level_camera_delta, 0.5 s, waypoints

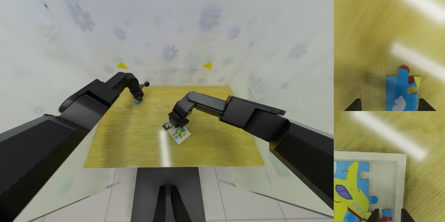R 55 534 201, -15 98 -13, -65 0 76, 17. L -207 567 435, -1 100 -1, 59 -1 -80, 45. Base. Camera 596, 1 87 49, 100 -1 0

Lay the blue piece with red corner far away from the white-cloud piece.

R500500500500500500501 L505502499500500499501
